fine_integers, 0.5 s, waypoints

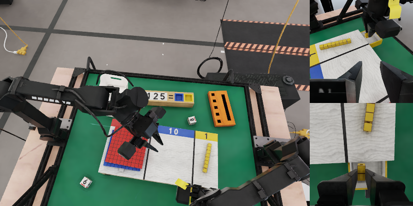R -177 -153 115, 16 -2 -99, -10 -99 1, 14. L -58 15 243, -43 -70 -56, -86 51 1, 23. Camera -198 21 824, 45 3 -89, 9 -100 2
-17749,-15321,11470,31126,-1575,2575,1353,-5838,1523,24309,11069,-19334,5661,2316

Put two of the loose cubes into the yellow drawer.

-20715,-15193,10978,31176,-716,2437,0,-5829,1531,24300,11048,-19329,5677,2421
